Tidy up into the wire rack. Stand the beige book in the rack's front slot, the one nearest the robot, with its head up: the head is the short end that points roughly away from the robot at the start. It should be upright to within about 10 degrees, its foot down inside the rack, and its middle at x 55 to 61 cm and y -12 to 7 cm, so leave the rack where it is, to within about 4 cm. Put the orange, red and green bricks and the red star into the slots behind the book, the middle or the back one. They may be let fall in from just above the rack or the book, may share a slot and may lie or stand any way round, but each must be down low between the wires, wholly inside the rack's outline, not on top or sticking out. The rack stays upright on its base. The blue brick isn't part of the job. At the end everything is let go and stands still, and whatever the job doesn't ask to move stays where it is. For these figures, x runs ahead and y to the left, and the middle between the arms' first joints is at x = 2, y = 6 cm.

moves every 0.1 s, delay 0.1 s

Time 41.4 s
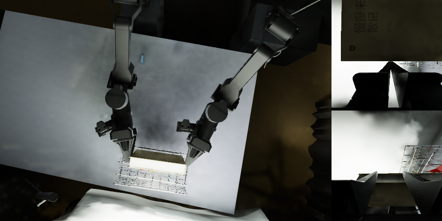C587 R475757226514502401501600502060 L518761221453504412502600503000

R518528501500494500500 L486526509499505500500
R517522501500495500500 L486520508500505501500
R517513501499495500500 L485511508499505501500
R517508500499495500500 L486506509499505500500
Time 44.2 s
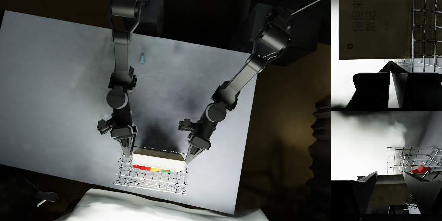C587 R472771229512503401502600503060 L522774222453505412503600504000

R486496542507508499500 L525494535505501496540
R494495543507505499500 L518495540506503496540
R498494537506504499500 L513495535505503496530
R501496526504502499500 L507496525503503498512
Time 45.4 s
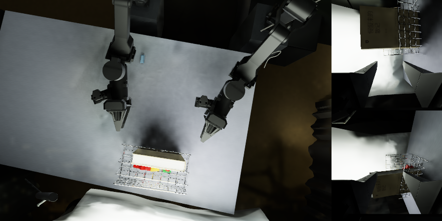C587 R467767250501514401504599514060 L532770240450516415509599513059

hold
hold
hold
hold
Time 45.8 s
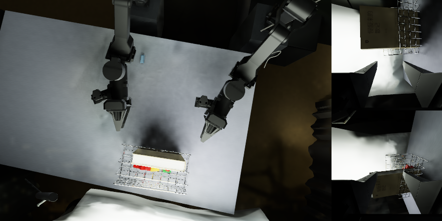C587 R467767250501514401504599514060 L532770240450516415509599513059

hold
hold
hold
hold
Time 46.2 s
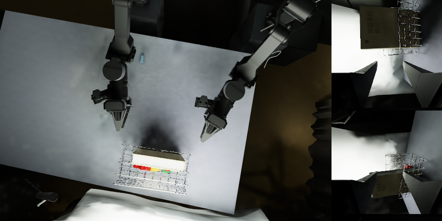C587 R467767250501514401504599514060 L532770240450516415509599513059

hold
hold
hold
hold
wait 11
done
